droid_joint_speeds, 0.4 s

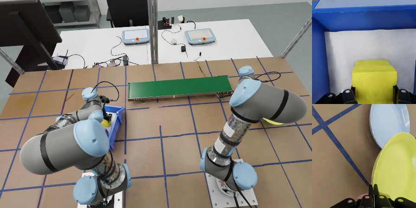R joints 58 -68 110 -131 -127 4, 438 -695 96, -37 -52 -77, -44 -63 64, 4. L joints -74 -95 -129 -45 92 31, 439 368 74, 1 0 -100, -25 -97 0, 52. Camera -106 39 1093, 54 -2 -84, -8 -100 -2

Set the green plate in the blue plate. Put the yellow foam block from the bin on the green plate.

[-0.11, 0.28, -0.38, -0.07, 0.00, -0.27, 1.00, 0.00, 0.00, 0.00, 0.00, 0.00, 0.00, 0.87]
